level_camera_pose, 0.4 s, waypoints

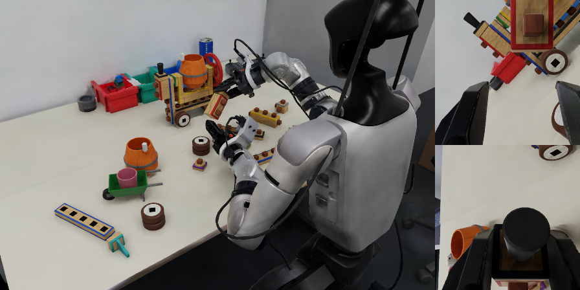R 12 456 922, -82 53 22, 57 74 34, 31. L -9 508 823, -41 -9 91, 56 76 33, 44. Camera 625, 0 57 82, 100 0 0
R503614481418553522557574534031 L498627456459491591556576533044

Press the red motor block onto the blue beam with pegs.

R500616479418554518557575534000 L498627456458491590556576533045
